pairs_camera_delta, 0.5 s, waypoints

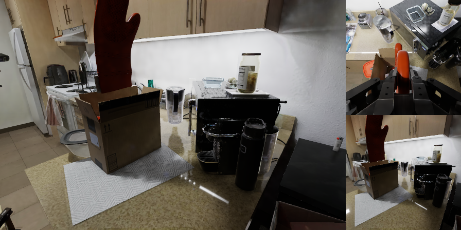R -180 -398 498, 35 57 74, 76 28 -58, 17. Camera 480, -1 -94 -34

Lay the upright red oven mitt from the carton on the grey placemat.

position x=+12 y=+92 z=-88 rotation rx=+3.8 ry=-3.5 rz=+6.3 grip=-17
